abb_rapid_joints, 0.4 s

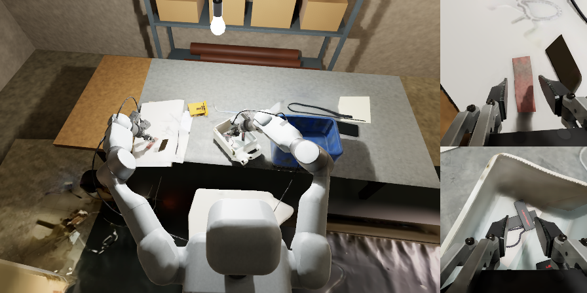R joints 37 78 -103 49 97 -21 -31, 738 15 91, 35 48 -80, 85 -52 6, 36. L joints -40 -54 128 -36 -100 23 50, 696 466 62, 33 -18 -93, -50 -87 -1, 39. Camera -115 38 1240, 55 2 -84, 3 -100 -1
T_ROB_R: MoveAbsJ [37.4,77.8,-103.2,48.8,96.9,-20.7,-31.0], vmax, fine, tool0;
T_ROB_R: g_MoveTo 35.6;
T_ROB_L: MoveAbsJ [-39.9,-54.3,127.5,-35.6,-100.3,23.4,49.6], vmax, fine, tool0;
T_ROB_L: g_MoveTo 39.4;

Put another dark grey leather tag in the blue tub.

T_ROB_R: MoveAbsJ [23.8,86.6,-98.5,27.0,88.8,-16.3,-39.2], vmax, fine, tool0;
T_ROB_R: g_MoveTo 36.0;
T_ROB_L: MoveAbsJ [-56.3,-44.5,129.1,-53.9,-98.0,20.6,44.2], vmax, fine, tool0;
T_ROB_L: g_MoveTo 39.8;
